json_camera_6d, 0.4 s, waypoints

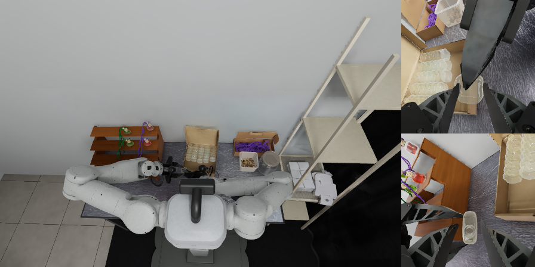R -91 219 1249, -63 -22 74, 66 34 67, 34. L -106 219 1251, 72 16 68, -5 98 -18, 35. Camera 1308, -2 -54 -84
{"right": {"position": [-0.091, 0.219, 1.249], "rotation": [0.399, -0.915, 0.069, 0.662, 0.339, 0.669], "gripper": 0.034}, "left": {"position": [-0.106, 0.219, 1.251], "rotation": [0.695, -0.099, -0.712, -0.046, 0.982, -0.181], "gripper": 0.035}}

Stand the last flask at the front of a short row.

{"right": {"position": [-0.091, 0.219, 1.250], "rotation": [0.404, -0.912, 0.074, 0.662, 0.347, 0.664], "gripper": 0.004}, "left": {"position": [-0.106, 0.219, 1.251], "rotation": [0.695, -0.099, -0.712, -0.047, 0.982, -0.182], "gripper": 0.024}}
